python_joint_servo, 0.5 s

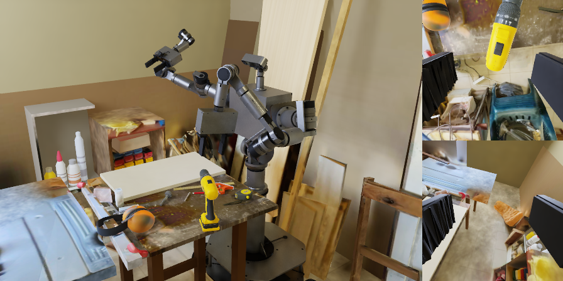R joints 156 0 -45 -112 100 134 30, 288 -515 508, 91 6 -42, 16 -96 23, 72. L joints -4 54 -61 -73 -82 129 41, 477 357 333, 11 -12 -99, -98 14 -12, 72. Camera 1237 1479 870, -53 -78 -34, -83 56 0
right.servo_j([2.729, -0.007, -0.784, -1.960, 1.739, 2.337, 0.521])
right.gripper.move(0.072)
left.servo_j([-0.078, 0.939, -1.060, -1.275, -1.423, 2.244, 0.711])
left.gripper.move(0.072)

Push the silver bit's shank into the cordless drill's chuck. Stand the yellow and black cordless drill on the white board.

right.servo_j([2.724, 0.005, -0.785, -1.954, 1.745, 2.324, 0.522])
left.servo_j([-0.006, 0.955, -1.014, -1.094, -1.463, 2.164, 1.044])
